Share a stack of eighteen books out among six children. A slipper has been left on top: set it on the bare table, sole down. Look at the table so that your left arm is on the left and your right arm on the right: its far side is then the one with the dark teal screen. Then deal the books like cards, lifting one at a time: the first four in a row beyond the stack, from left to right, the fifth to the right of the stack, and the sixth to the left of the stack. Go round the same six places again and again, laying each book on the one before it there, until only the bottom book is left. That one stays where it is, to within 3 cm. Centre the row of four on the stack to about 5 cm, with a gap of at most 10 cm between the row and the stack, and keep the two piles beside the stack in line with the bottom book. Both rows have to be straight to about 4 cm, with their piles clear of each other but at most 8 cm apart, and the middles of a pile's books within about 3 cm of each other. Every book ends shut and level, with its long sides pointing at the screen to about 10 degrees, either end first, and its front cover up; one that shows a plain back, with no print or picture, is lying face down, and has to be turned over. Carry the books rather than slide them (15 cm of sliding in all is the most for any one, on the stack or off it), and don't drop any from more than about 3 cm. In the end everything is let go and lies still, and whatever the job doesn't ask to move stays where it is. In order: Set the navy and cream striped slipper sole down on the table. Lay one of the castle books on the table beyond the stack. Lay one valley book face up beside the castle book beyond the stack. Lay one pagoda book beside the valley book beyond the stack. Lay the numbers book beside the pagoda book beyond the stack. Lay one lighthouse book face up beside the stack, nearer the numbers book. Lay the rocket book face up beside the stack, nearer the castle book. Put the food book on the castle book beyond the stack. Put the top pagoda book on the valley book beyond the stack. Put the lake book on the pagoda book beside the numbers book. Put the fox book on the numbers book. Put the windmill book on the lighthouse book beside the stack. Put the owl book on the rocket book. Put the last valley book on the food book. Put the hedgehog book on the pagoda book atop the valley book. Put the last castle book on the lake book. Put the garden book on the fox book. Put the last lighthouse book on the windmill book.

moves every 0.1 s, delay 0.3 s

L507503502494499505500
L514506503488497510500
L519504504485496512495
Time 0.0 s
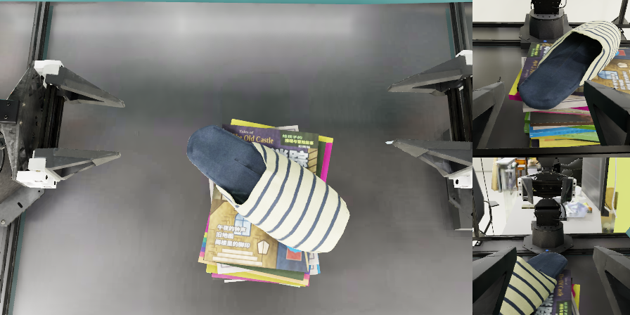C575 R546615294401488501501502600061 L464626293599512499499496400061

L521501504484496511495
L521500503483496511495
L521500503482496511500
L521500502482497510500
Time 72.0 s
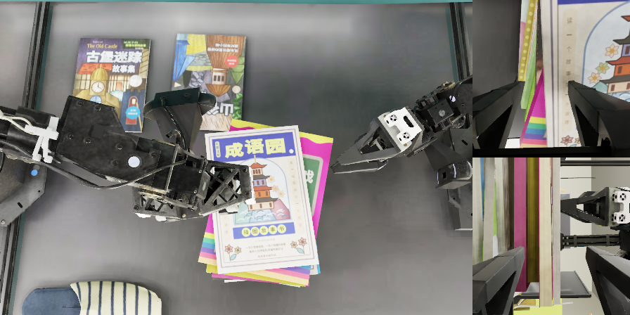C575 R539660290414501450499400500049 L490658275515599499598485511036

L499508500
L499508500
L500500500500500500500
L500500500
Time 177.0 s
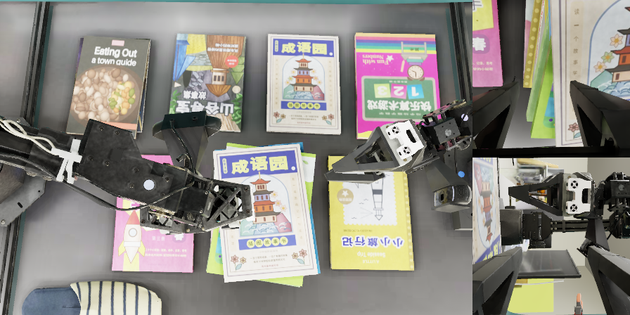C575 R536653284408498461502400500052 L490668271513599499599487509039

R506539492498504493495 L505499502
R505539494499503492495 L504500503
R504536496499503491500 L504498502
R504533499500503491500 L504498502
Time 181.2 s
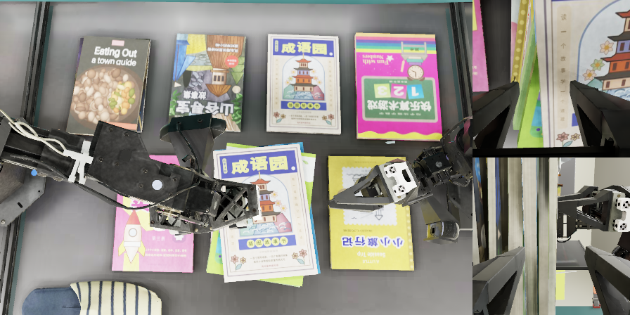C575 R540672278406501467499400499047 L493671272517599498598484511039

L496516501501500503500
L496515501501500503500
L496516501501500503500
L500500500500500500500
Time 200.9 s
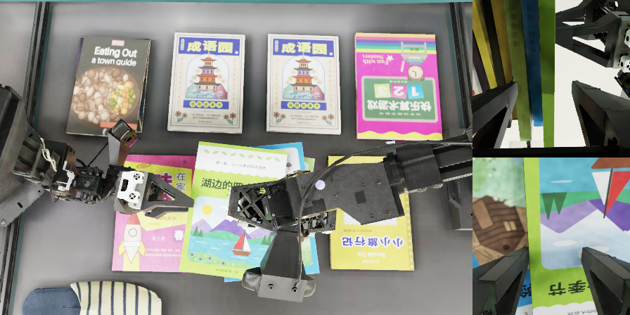C575 R512674273490599503401490514040 L482676278598498483499400503042

R489497507
R492499506
R494498506
R495498506
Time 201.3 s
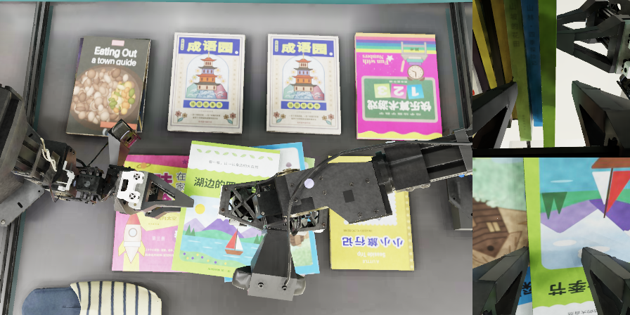C575 R509674274490600503401490514040 L482676278598498483499400503042

R496498506
R495498506
R496498506
R496498505
R495498506
R496498506
R495498506
R496499506
R496498505
R495498506
R495498506 L500500500501500500460
R495498506 L500498500500500500460
R496498506 L500498499500500500473
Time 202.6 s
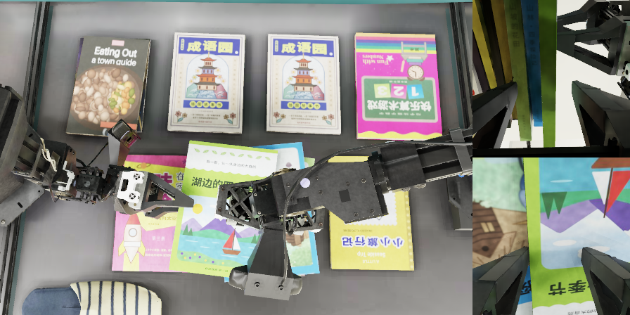C575 R508673274491600503401490514040 L482676278598498483499400503042

R496498507 L500499500500500500492
R503485503 L500498501500500500492
R510472501 L500496500500501500492
R513466498 L500495500
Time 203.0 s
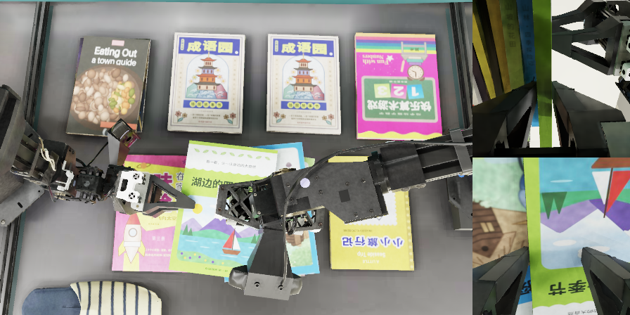C575 R508674274491600503401490514040 L482675278598498483498400503010

R520465492499501503500 L500489501
R527470485499500503500 L500483500
R526474485 L500481501
R521481488 L507478508497498500492
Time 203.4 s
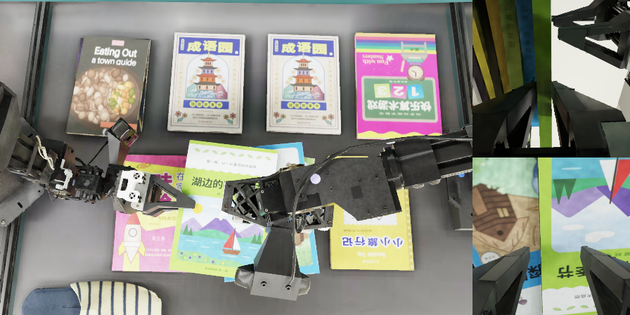C575 R512668274492600503401492515040 L482675278598499482499400502010

R518487491 L513474515495497500492
R514489493 L520474523492496501492
R513490494 L525474527491496501492
R511491495 L524477524492497500492
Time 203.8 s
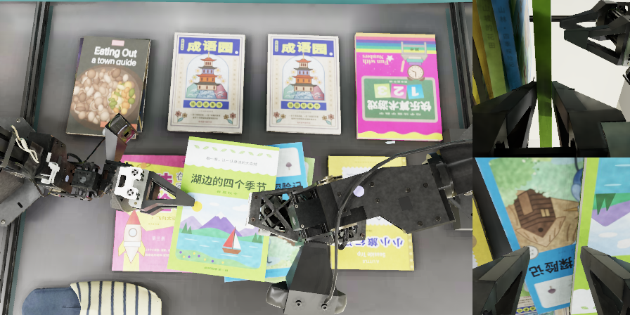C575 R520662269491600502401491514040 L483669279599501483501400504010

R510492496 L524476525493498500492
R510492496 L526475526494498501492
R511493495 L525474528495497501492
R510494494 L526472532496496501492
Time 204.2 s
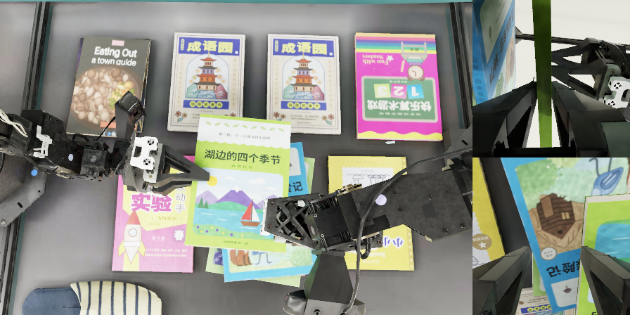C575 R525662267491600503401491514040 L489664287599504488506401514010

R511494494 L526470535496496501492
R511494493 L527470539497495501492
R507494495 L520472528498496498492
R507494497 L519479526500498500492
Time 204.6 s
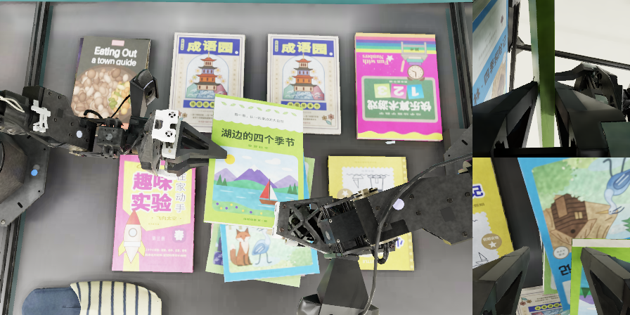C575 R529661266491600503401491514040 L496660296599511489513403520010

R508494498 L522480528501498501492
R510493497 L524479537502497503492
R507494497 L518481530502497501492
R507495497 L518487529504498502492
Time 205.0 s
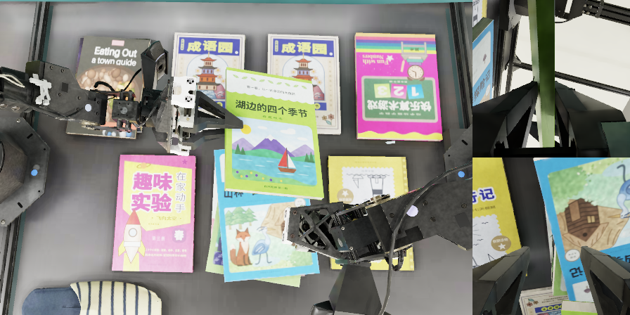C575 R532661264491600503401491514040 L502656306598516493517404523010

R508495496 L522490530505499502492
R510494496 L525495538506498504492
R507494497 L518495530504498502492
R507495498 L518500527505499503492
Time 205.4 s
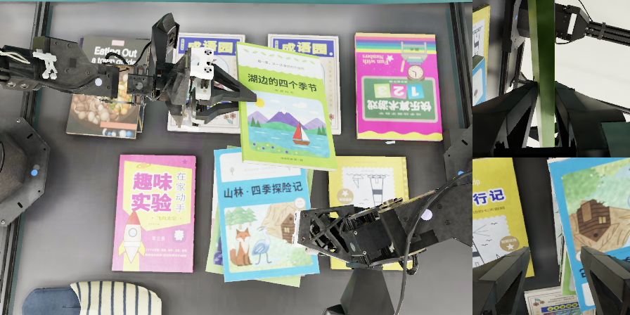C575 R535661263491600503401491514040 L507654316597522496523405522010

R508495498 L521506528506501504492
R510495497 L523510533507502505492
R507495498 L517503526505501502492
R507496498 L516506525505501502492
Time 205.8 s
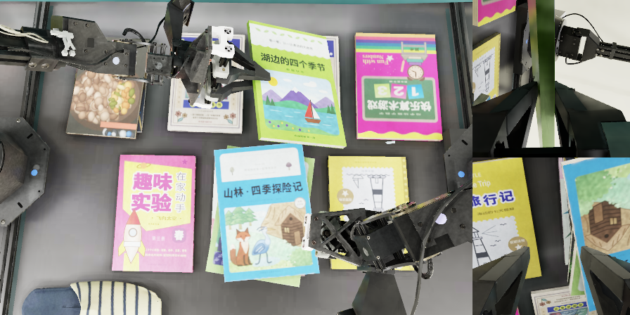C575 R538660262491600503401491514040 L513657325596529499529406517010

R509497498 L517513523505503503492
R511497498 L518516523506504503492
R511496497 L515519523505504502492
R510496498 L513518520504503501492
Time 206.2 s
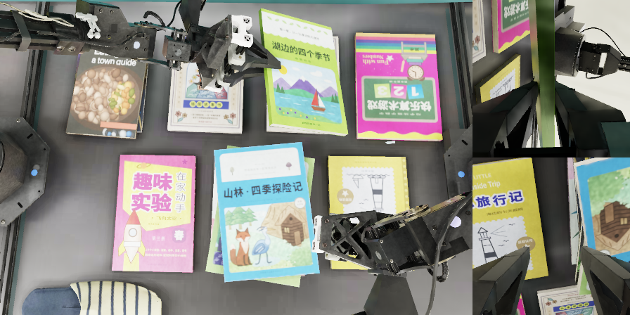C575 R541660261491600503401490514040 L517664333593536498536407510010

R510497498 L512515515504503501492
R507497498 L511507511503502500492
R506497499 L509503509503502498492
R505498499 L508501509502501497492
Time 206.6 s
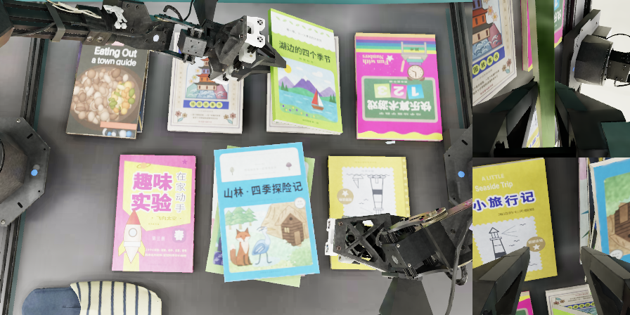C575 R545660260491600503401490514040 L520675339590543496543410505010

R505497499 L507501509502500497492
R504497499 L507498509501499497492
R503497499 L508497508501499497492
R503498500 L507497507
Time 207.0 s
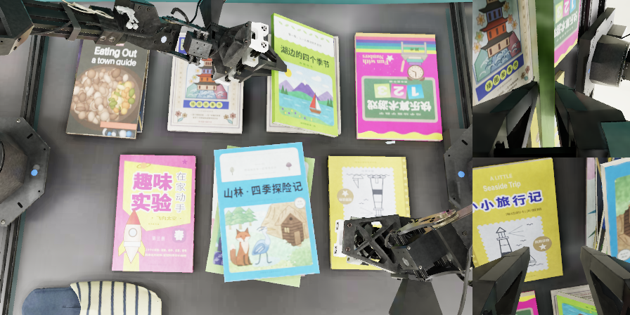C575 R548660260490600503401490514040 L521681340589545494545411502010

R503497499 L506500508
R503498500 L506501507501500499492
R501498500 L505500507
R500497500 L505497506
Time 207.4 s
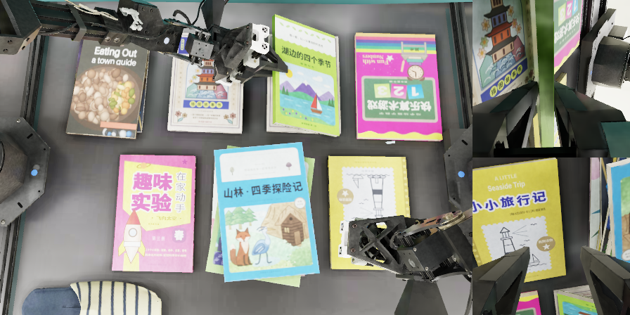C575 R549660260490599503401490514040 L521682341590544494544410501010

R499497499 L505496505
R500497500 L504495505
R499497499 L505494505
R499498500 L504495505
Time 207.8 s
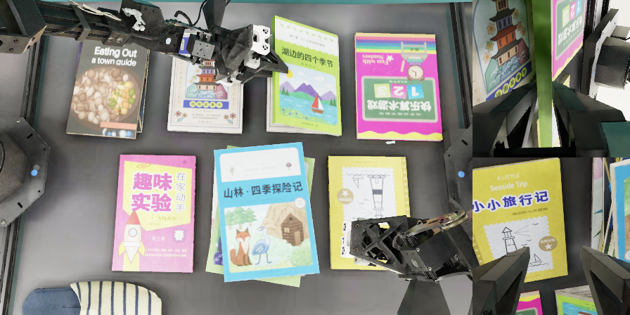C575 R550661260490599503401490514040 L522684341590544494544410501010

L503494504
L502495503
L501496502
R499498500 L502496500
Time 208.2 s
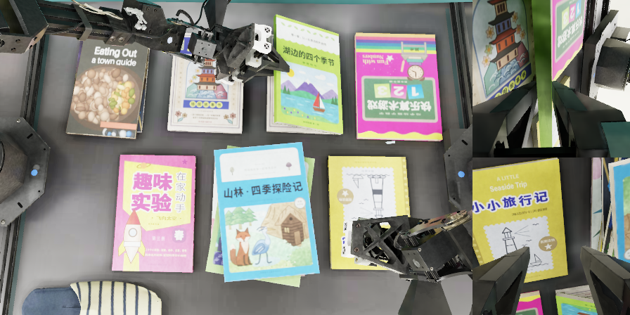C575 R550660260490599503402489514040 L522684342590544494544410501010

L501497500
hold
L500498499
L501497500
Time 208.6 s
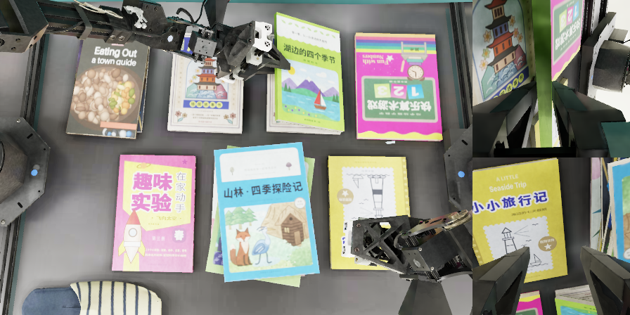C575 R550660260490599502402489515040 L523683343590544494544410501010

L500498500
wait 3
R493508510501499505500 L500502498
R486517520502498511500 L499506497
R489516519502498509500 L499506497
R490517522502497509500 L499511496501500505514
R490519524503496510500 L499518496501500511506
R491520526503495513500 L499520495500501513516
R492520527503495514500 L501518495501502513511
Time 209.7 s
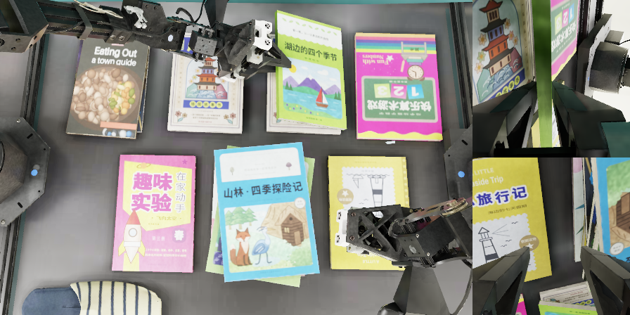C575 R546664264479598503403479512040 L523683343590543495543410501011

R496518524502494513500 L501518495502502513521
R497516523502494513500 L501518496502502512515
R499514520502493513500 L501518495503502511522
R500514518502493513500 L500517496502502510515
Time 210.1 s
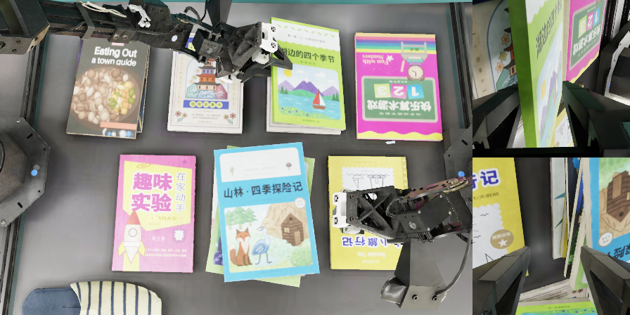C575 R543669272463593504407463506040 L523687343584554496554416502031

R501513515501492513500 L491511497502502508512
R502512514501492512500 L482507498502502506505
R502510511501492512500 L472501498502501503500
R502510508501492512500 L465495501
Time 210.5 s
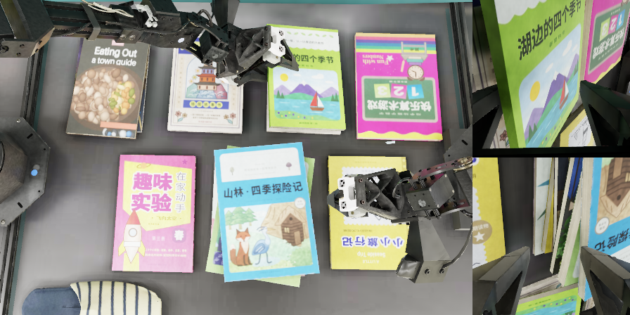C575 R542673278447585501415448498040 L523690343578563496563422501056

R502509506500491511500 L471483500502497501500
R502509505500490510500 L480476497502496501500
R501508503499490510504 L486483487505493503500
R502509502499489509500 L488494481508491504500
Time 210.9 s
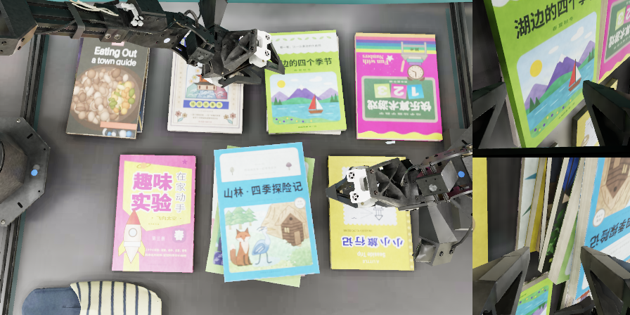C575 R541674281434575495426434489040 L515689342576565496565424499060

R504509499499488508500 L490497473511489506495
R505510497498488508500 L489495471513488508495
R505510496498489507500 L489490475512489507494
R505509497498493503500 L489493479507493508500
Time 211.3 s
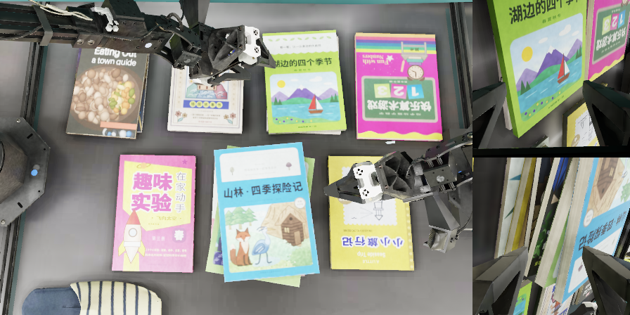C575 R540674282424564486439423481043 L511682340575566508566425500059

R505508497497494503500 L486490479506492510500
R505508497498495502500 L486496484502492509500
R506508499497495502500 L488494473499494509500
R506507497496494503500 L489492468498496511500
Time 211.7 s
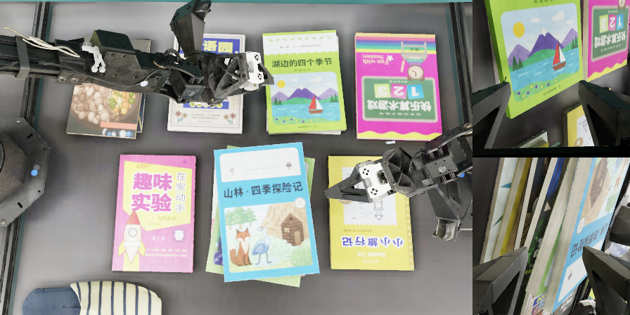C575 R540675281420556476450417475043 L509676331570567525570429497053

R506507497496494503500 L490488467499496511500
R507506496496493503505 L490491462496497511493
R508506496495493503505 L490494460495499512493
R508506496494494503500 L490496459494499513500
